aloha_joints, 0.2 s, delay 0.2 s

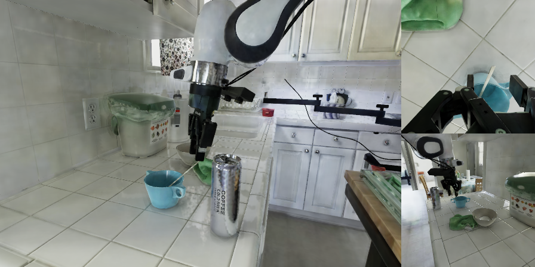R joints 7 14 4 -127 5 148 -30, 571 115 121, 10 8 -99, -59 81 0, 45. Camera 405 607 301, 29 -93 -24, -95 -31 2
[0.117, 0.243, 0.068, -2.213, 0.096, 2.588, -0.530, 0.54]

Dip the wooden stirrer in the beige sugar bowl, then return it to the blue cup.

[0.106, 0.104, 0.068, -2.212, 0.097, 2.450, -0.530, 1.00]
